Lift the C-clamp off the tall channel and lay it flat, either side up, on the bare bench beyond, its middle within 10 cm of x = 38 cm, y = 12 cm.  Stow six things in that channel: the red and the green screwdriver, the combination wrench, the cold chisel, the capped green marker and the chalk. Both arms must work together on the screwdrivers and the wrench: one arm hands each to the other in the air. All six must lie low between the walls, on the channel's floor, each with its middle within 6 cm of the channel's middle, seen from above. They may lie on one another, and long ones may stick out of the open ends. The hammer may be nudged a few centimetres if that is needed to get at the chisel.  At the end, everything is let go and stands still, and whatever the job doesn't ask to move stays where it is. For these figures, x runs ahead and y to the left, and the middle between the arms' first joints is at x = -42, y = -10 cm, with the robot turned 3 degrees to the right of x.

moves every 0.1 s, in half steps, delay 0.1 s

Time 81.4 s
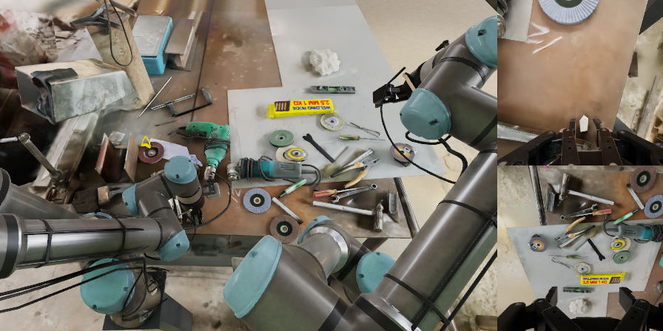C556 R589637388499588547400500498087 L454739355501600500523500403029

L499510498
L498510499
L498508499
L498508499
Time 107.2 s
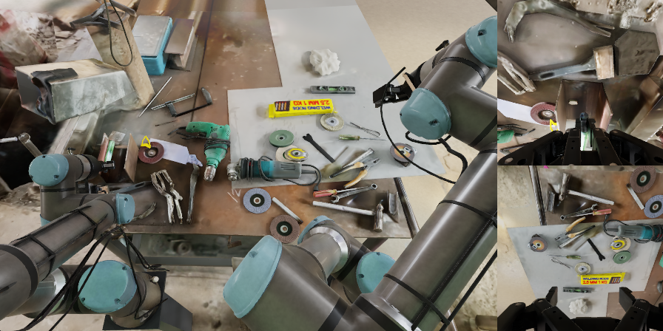C556 R589637388499588547400500498087 L374710391494582557401500489014

hold
hold
hold
hold
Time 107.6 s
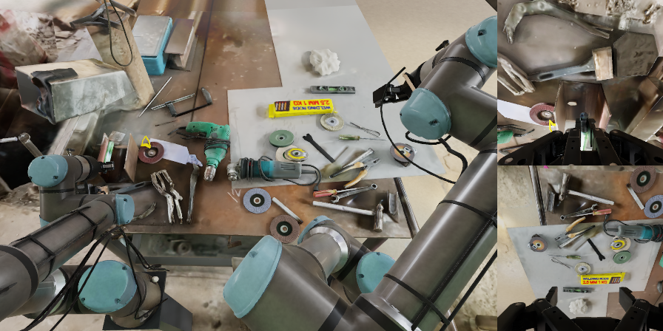C556 R589637388499588547400500498087 L374710390494582557401500489014

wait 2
L501512504
L500524506
L500534508
L500542508
L500546508
L500548508
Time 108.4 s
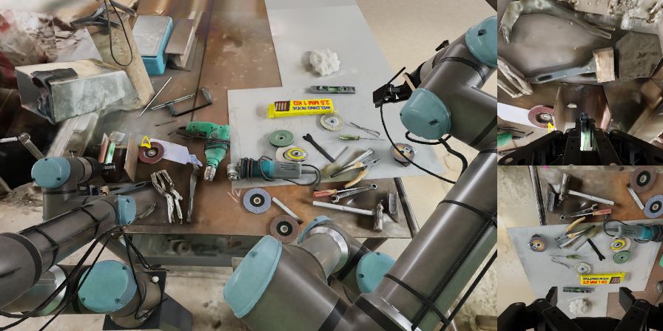C556 R589637388499588547400500498087 L374714391494582557401500489014

L500550508
L500550508
L500542506
L500542506
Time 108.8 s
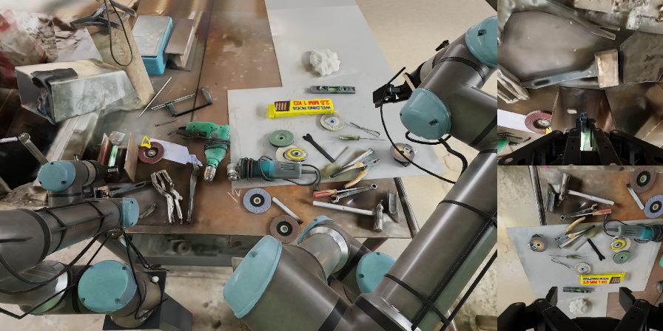C556 R589637388499588547400500498087 L374719392494582557401500489014

L500542506
L500546508
L498548509
L498550509
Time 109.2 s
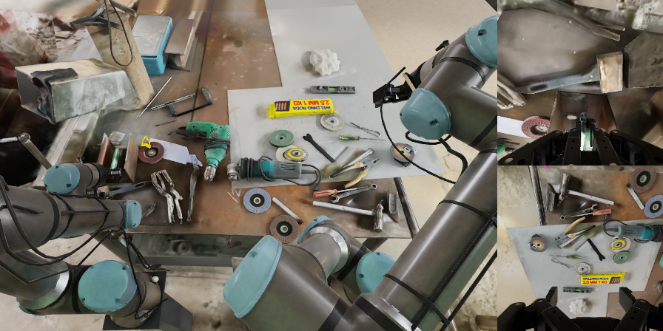C556 R589637388499588547400500498087 L374724393494582557401500489014

L498550509
L498550509
L498550509
L500540506
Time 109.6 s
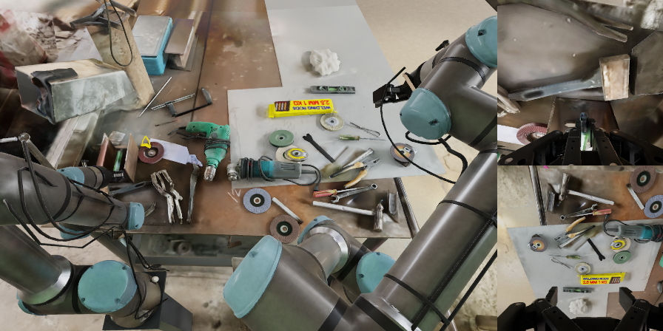C556 R589637388499588547400500498087 L374730394494582557401500489014

L499536504
L499532504
L499532504
L499532504
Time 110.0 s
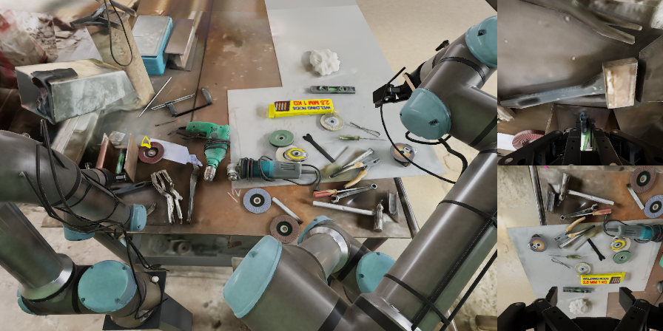C556 R589637388499588547400500498087 L374735395494582557401500489014

L499526504
L499522504
L499514502500500500514
L499510502500500500509
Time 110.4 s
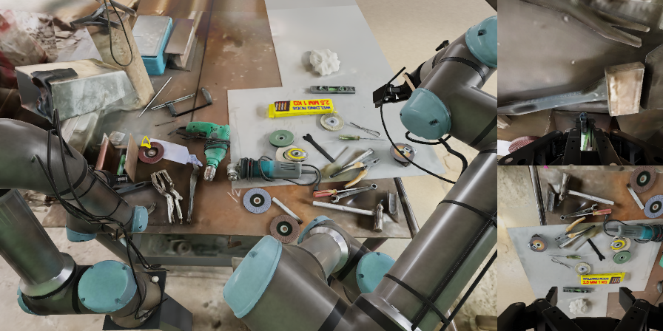C556 R589637388499588547400500498087 L374738395494582557401500489014

L499506502500500500509
L501504502500500500509
L501502502500500500506
hold
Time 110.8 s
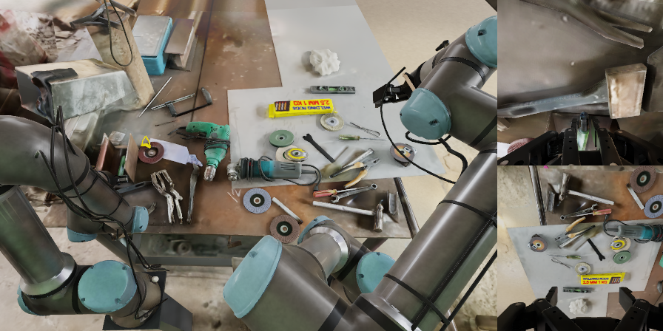C556 R589637388499588547400500498087 L374739395494582557401500489023

L500492500
L499484498
L501450487
L502418479
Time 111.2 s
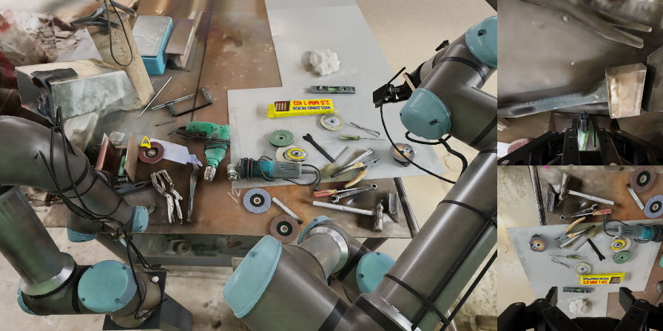C556 R589637388499588547400500498087 L374738395494582557401500489022

L502392470
L503376462
L505368459
L504364457
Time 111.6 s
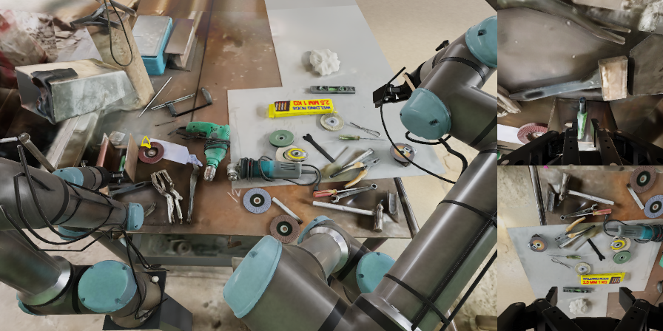C556 R589637388499588547400500498087 L374727392494582557401500489022

L504362457500500500506
L502362458500500500506
L503396468500500500506
L502428477500500500506
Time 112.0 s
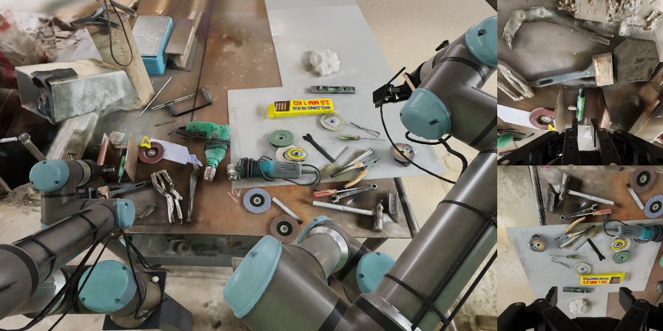C556 R589637388499588547400500498087 L374711388494582557401500489024

L502460485
L502480493
L501490496
L499494498
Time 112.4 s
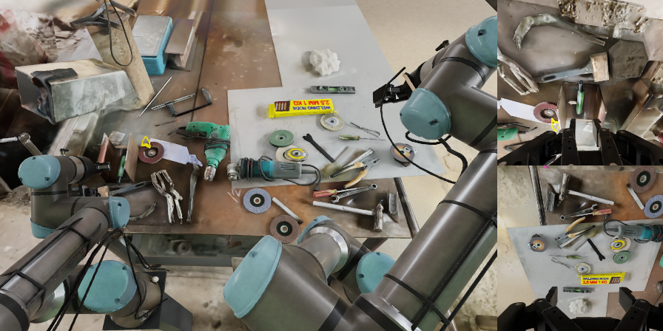C556 R589637388499588547400500498087 L374704385494582557401500489028

hold
hold
hold
hold
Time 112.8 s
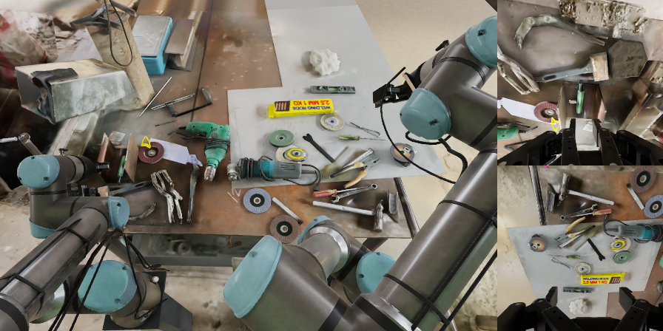C556 R589637388499588547400500498087 L374703385494582557401500489028

hold
L506502505500502500500
L522504512499512502500
L547506526495524504500
L579508544491542505500
L615510558488560508500
L651514569484578509500
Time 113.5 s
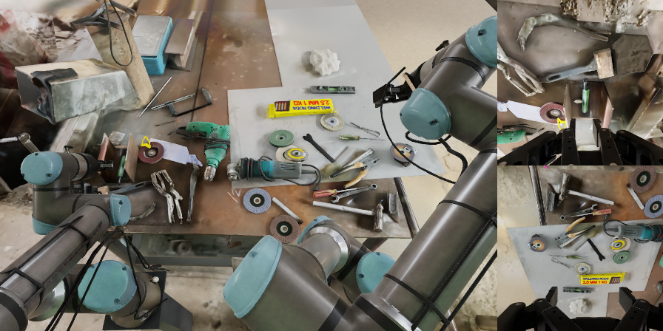C556 R589637388499588547400500498087 L379704388498583556400499498028

L686516575482594509500
L719520574481608512500
L751524567482620509500
L701520546486594508500
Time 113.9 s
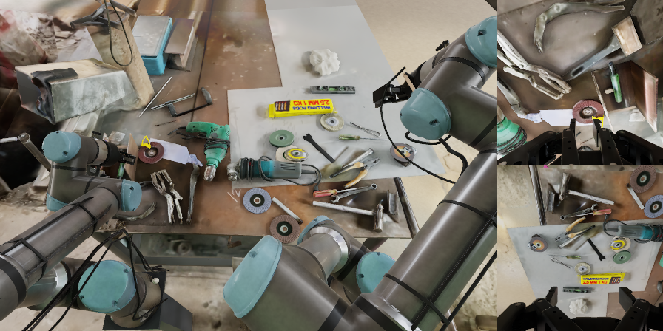C556 R589637388499588547400500498087 L399706397513587548406496534028

L718522535487602506500
L737524521489608505500
L771530507488624503500
L721524501492600500500
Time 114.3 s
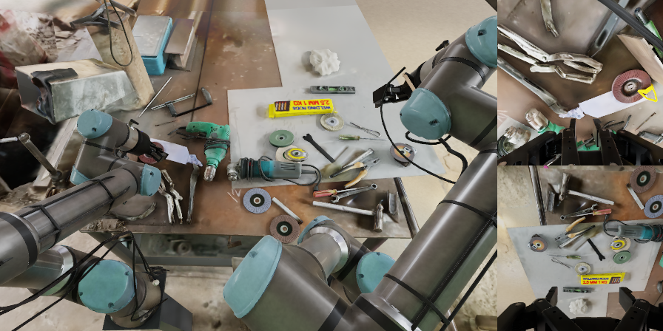C556 R589637388499588547400500498087 L426708402529590533430496571028

L739528483491608498500
L750530465493612496500
L699524467494588495500
L718528449494598493500
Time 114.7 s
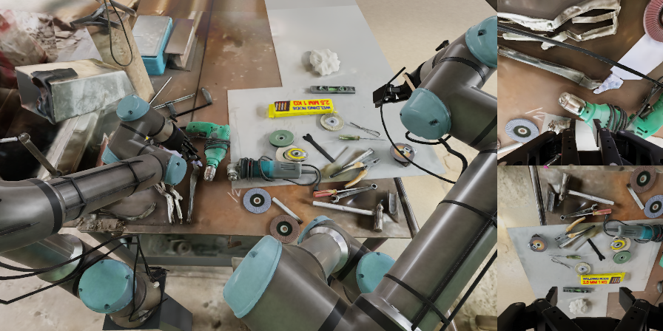C556 R589637388499588547400500498087 L455711401540591514469499595028

L728530432495602491500
L745534412494612487500
L695528425495588489500
L693530411494588487500
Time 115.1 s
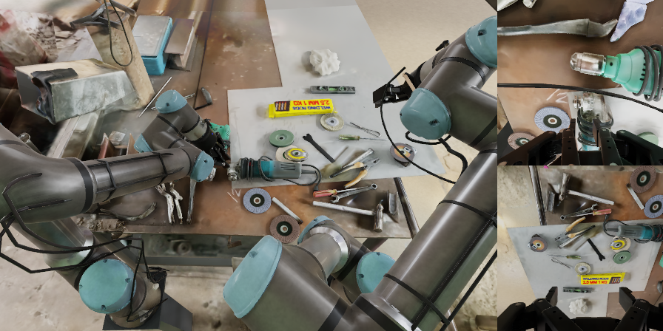C556 R589637388499588547400500498087 L482715394545589494510502599028

L684530403494586485500
L683530393493586483500
L674530389493582483500
L652528393493574483500
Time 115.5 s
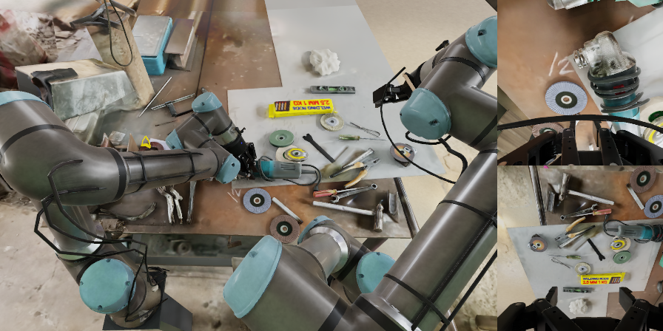C556 R589637388499588547400500498087 L502717385545587478541502591028

L623524408496560485500
L590518428497544488500
L557512452498528492500
L533508472499516496500
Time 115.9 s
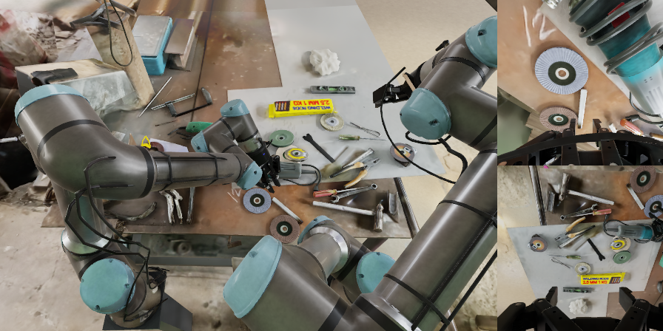C556 R589637388499588547400500498087 L520721373542583462567500574028

L518506484498508499500
L510504491
L505502494
L503502495
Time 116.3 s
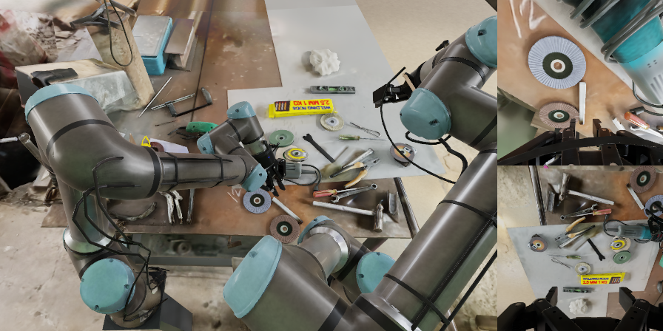C556 R589637388499588547400500498087 L523721370541582460570500571028

L501502496
hold
hold
hold
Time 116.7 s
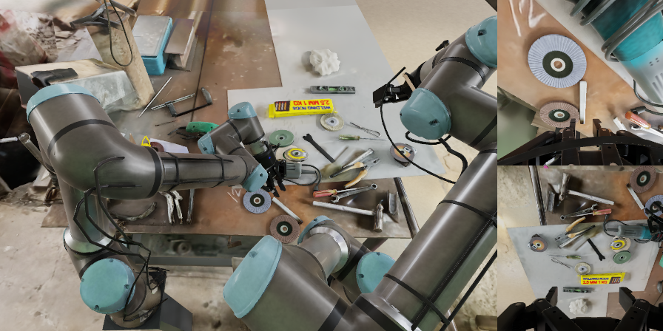C556 R589637388499588547400500498087 L524721370541582459571500571028

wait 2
L500512500
L500524500
L502536499
L502544499502502499500
L502548499
L502548499
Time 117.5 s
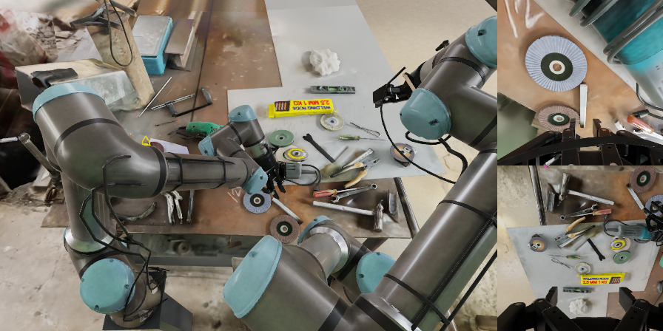C556 R589637388499588547400500498087 L524724370541582459571500571028

L502550499
L502550499
L502540499
L502540499
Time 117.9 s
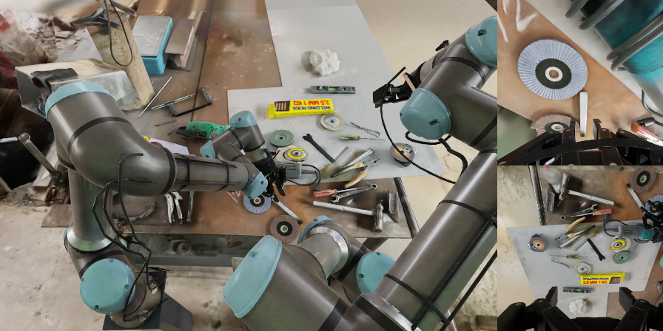C556 R589637388499588547400500498087 L524731369540582460571500570028

L502542499500502500500
L502538499
L502536499
L502534499
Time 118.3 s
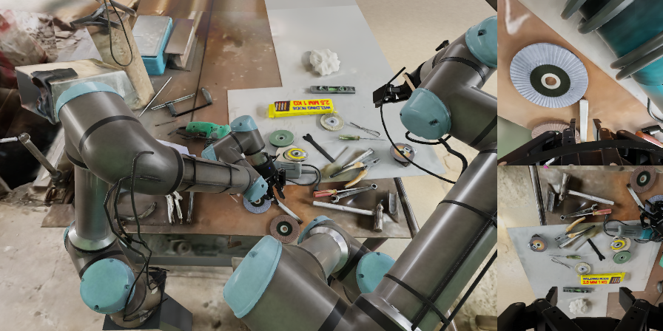C556 R589637388499588547400500498087 L524736369540582459571500570028

L502526499
L500522500
L500514500500502500473
L500510500500502500473
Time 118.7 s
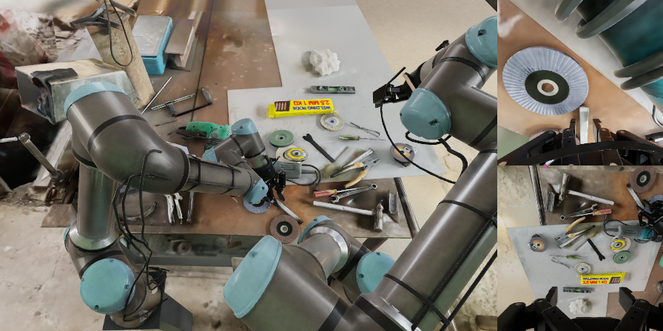C556 R589637388499588547400500498087 L524739369540582459572500570028

L500506500500500500473
hold
L502500499500500500483
L500500500500500500488
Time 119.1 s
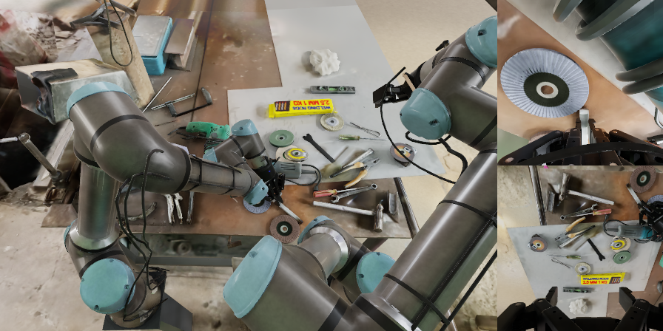C556 R589637388499588547400500498087 L524740369540582459572500569013

L500494500500500500488
L500488500500500500488
L500446500
L500406500
L502368501
L502344501
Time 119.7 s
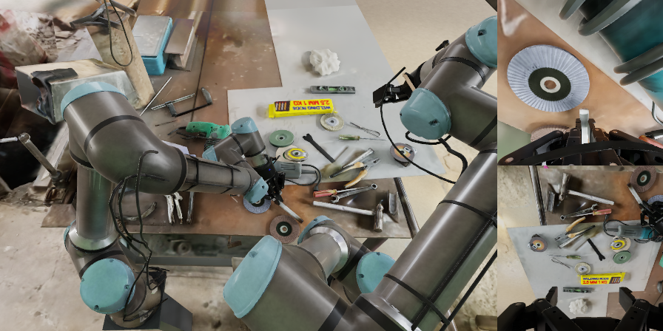C556 R589637388499588547400500498087 L524736369539582459572500569013

L502332501
L501326502
L500364500
L500404500
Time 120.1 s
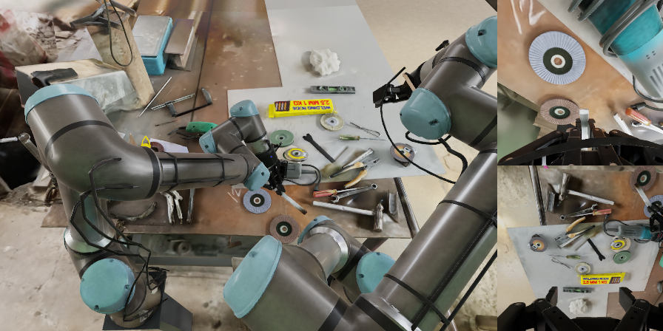C556 R589637388499588547400500498087 L524717369539582459572500569013

L500444500
L501468502
L501482502
L501490502
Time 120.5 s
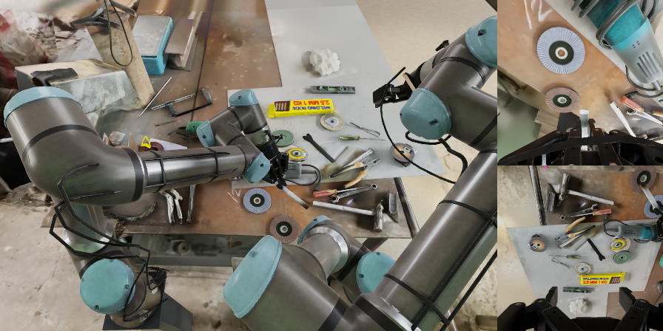C556 R589637388499588547400500498087 L524708369539582459572500569013

hold
hold
L500504500
L500504500
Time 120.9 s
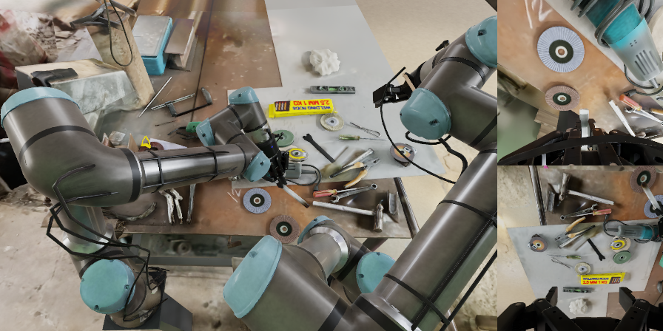C556 R589637388499588547400500498087 L524707369540582459572500569013

L500504500
L500506500
L498506501
L498506499
L498504499
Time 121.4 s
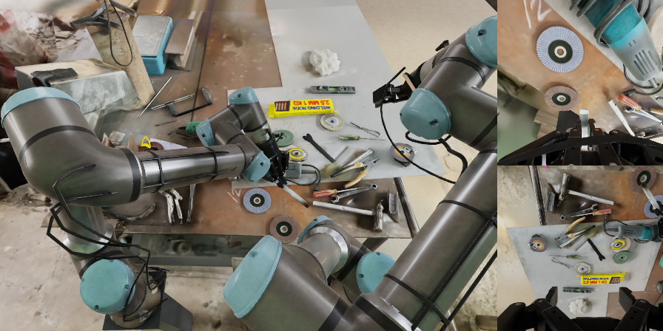C556 R589637388499588547400500498087 L525707369540582459572499569013

hold
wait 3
L495498506500498500490
L482500518501490502490
L461500536502480506490
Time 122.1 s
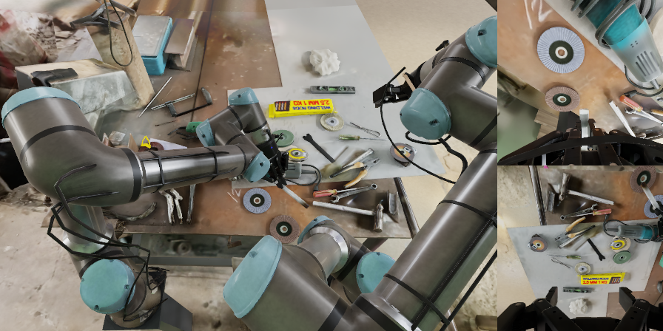C556 R589637388499588547400500498087 L524708369540582459572500570013

L431500557503464510490
L400498579504450513490
L366498599505434517490
L335498612506418521490
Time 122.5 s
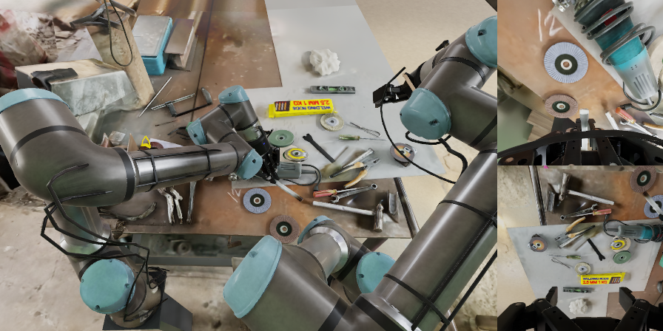C556 R589637388499588547400500498087 L517708375541584465562502578013

L302498622505404524490
L274498624505392524490
L319498594505414517490
L299498590504406515490
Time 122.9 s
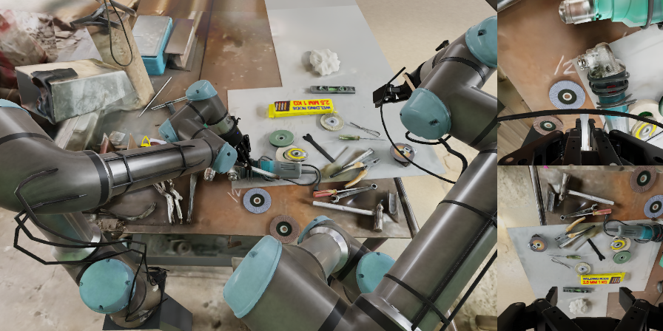C556 R589637388499588547400500498087 L495708390543589482529505596013

L278496583504398513490
L242496581506382513490
L289496561505404511490
L269494550505394509490
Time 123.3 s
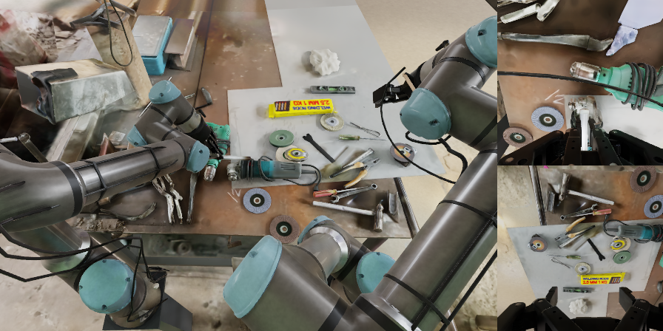C556 R589637388499588547400500498087 L473708399541591499494504600013

L254494536506386507490
L225492521508374506490
L279494512507398504490
L268492497509394502490
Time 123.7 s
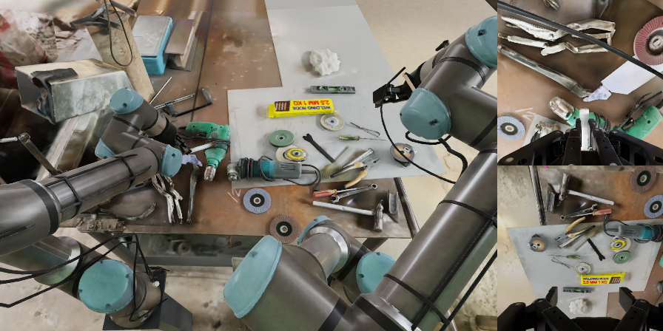C556 R589637388499588547400500498087 L440708405531593520444501583013

L265492481512390499490
L250490464514382498490
L246490449515378496490
L256490435517380495490
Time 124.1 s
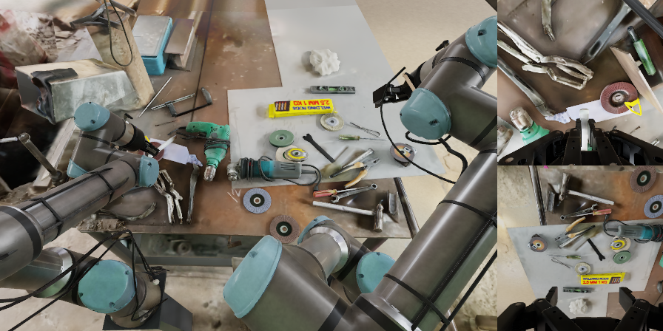C556 R589637388499588547400500498087 L411708404518592536413498550013

L276490425519388494490
L303490424519400494490
L335490427517416495490
L370492438515432496490
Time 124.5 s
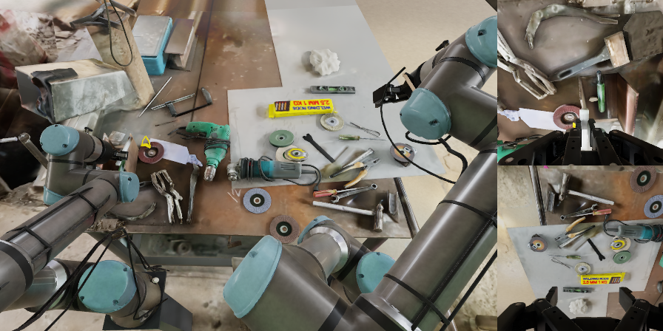C556 R589637388499588547400500498087 L384707396500589546400498505013

L407494452512452497490
L441494469508468498490
L468496482506482498490
L483496490504490499490
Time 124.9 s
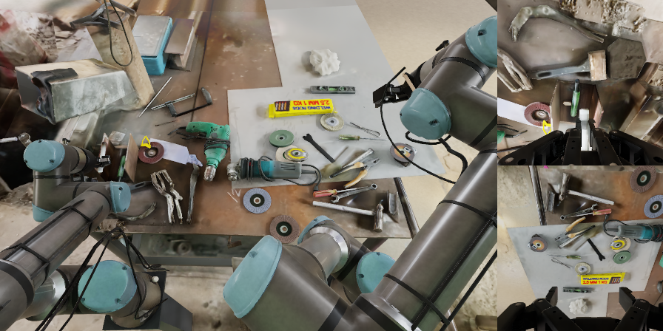C556 R589637388499588547400500498087 L371706390490586549402499482013

L493496496
L496496499
hold
hold
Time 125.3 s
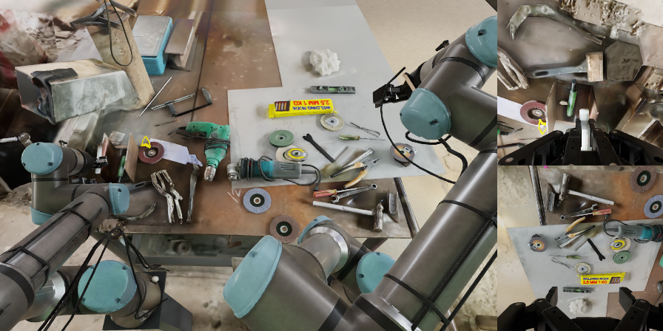C556 R589637388499588547400500498087 L369706389489586550402500479013

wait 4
R501506502499498498500
R500522506497490497500
R499548513493476492500
R500580521487462485500
R495612526484444480500
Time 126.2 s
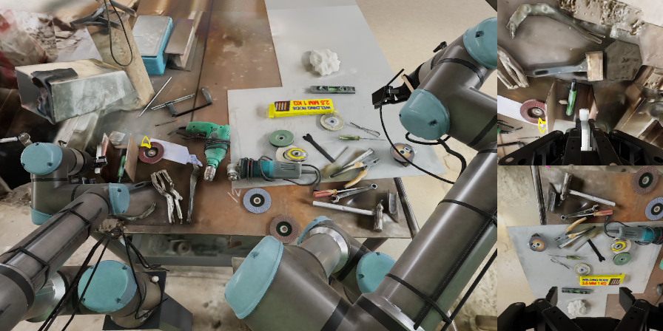C556 R589639389499589547400501494087 L369706389489586550402500478013

R490644530480430475500
R480674531477416471500
R470698525474402468500
R457716519472392467500
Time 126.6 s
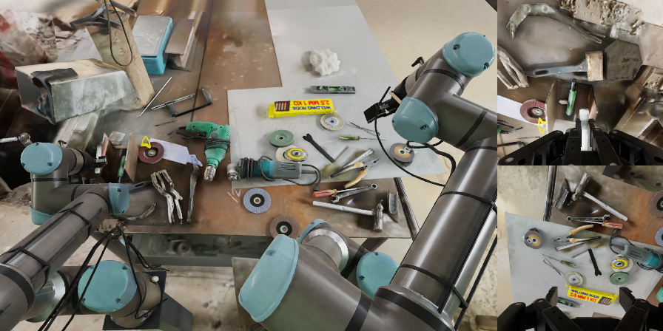C556 R588655392496592539406509468087 L369706389489586550402500478013

R445728505470384467500
R435734492470380469500
R428734475471378471500
R424726460471378473500
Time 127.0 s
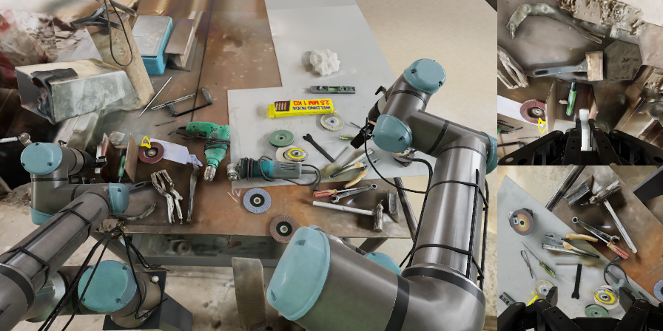C556 R582681394494597525432514428087 L369706389489586550402500478013

R424714447472380475500
R426694438473388479500
R433672434476398482500
R441646434479410485500
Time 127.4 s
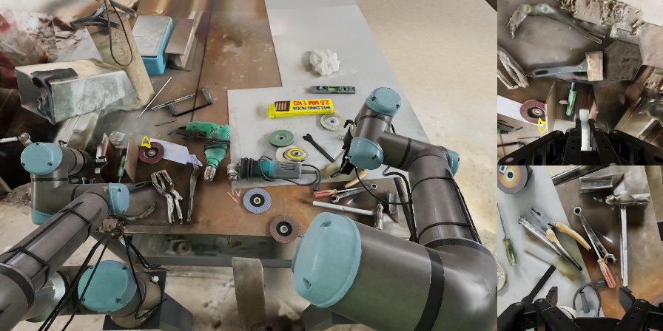C556 R573707388496599511477509403087 L369706389489586550402500478013

R454616441482426489500
R468584453487446491500
R478552469490466495500
R488530481495480497500
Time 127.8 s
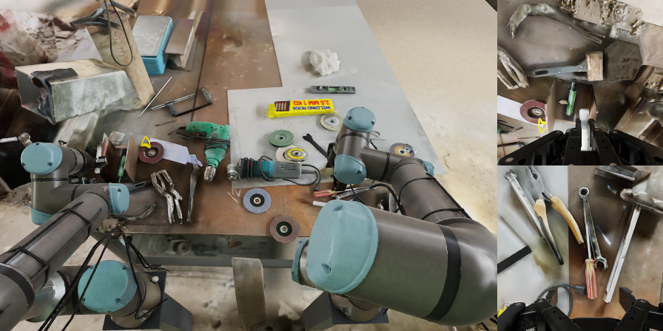C556 R567722381499600502509502400087 L369706389489586550402500478013

R495516489498490499500
R496508495
R499504496
hold
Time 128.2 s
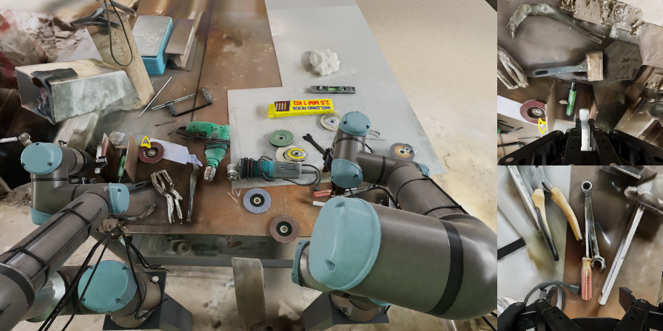C556 R566725380500600500515500401087 L369706389489586550402500478013

hold
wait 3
R501504502500500500460 L501512502
R501510502500500500460 L501524504
R501516502500500500460 L500536506
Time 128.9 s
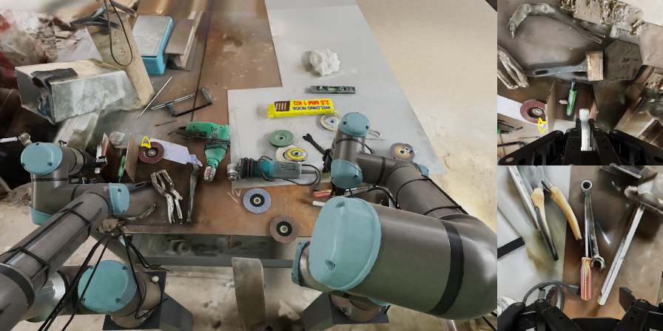C556 R566725379500600500516500401087 L369706389489586550402500478013

R500522500 L500544506
R500524500500500500460 L500548506
R499524498500500500472 L500550506
R501524498500500500487 L500552506
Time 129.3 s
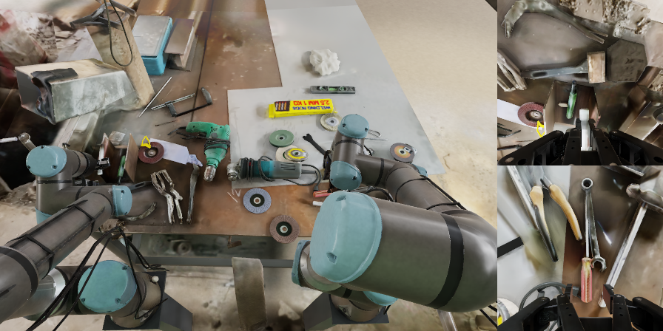C556 R566727379500600500516500401047 L369710390489586551402500478013

R501524498500500500488 L500552506
R502520499500500500494 L499542504
R502520499 L499542504
R502520499 L499542504
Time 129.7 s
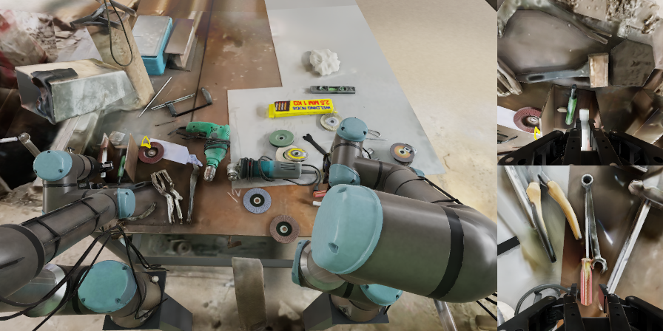C556 R566730379500600501516500401035 L369716391489586551402500478013

R502522499 L498546507
R502524499 L498548507
R502524499 L498550507
R502524499 L498550507
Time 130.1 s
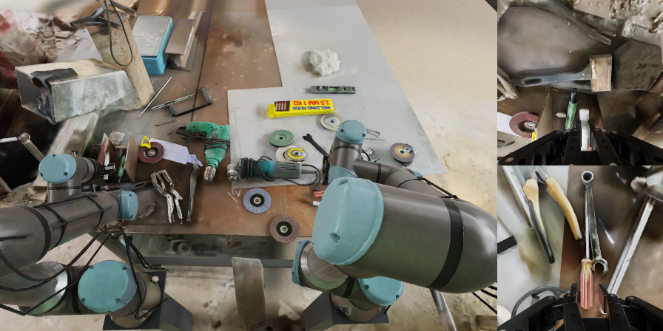C556 R567732379500600501516501401035 L369721392489586551402500479013

R502524499 L498550507
R502524499 L497550505
R500520500 L499542504
R500518500 L499538502
